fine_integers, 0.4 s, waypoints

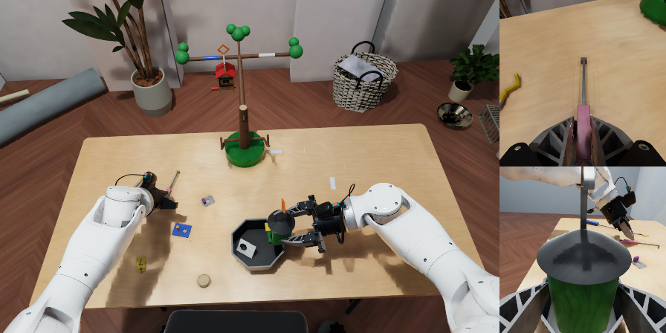R 406 -85 124, -8 94 -33, 100 8 -1, 56. L 565 254 18, 63 -18 -76, -28 -96 0, 13. Camera 5 -15 974, 57 1 -82, 1 -100 -1
40594,-8484,12416,-13907,-14934,-9741,5585,56547,25357,1757,28276,-3972,10546,1318

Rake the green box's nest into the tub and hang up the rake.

40628,-8467,12364,-13909,-14940,-9735,1553,56347,25356,2757,28304,-3996,10507,0
